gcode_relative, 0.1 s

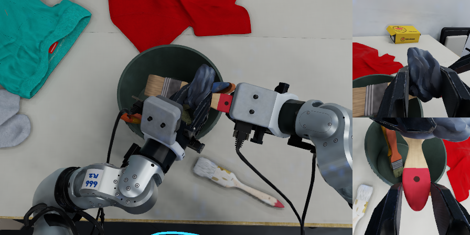R 312 -76 225, 36 63 -68, 93 -19 31, 28. L 316 -17 258, 88 -47 -10, -45 -87 21, 30. Camera 92 17 842, 30 0 -95, 5 -100 2

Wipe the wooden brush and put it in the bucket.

T1 G91 G1 X-0.2 Y0.5 Z0.0 A0.0 B0.0 C0.0 S0.0
T2 G91 G1 X0.1 Y-1.3 Z-1.7 A0.0 B0.0 C0.0 S0.0
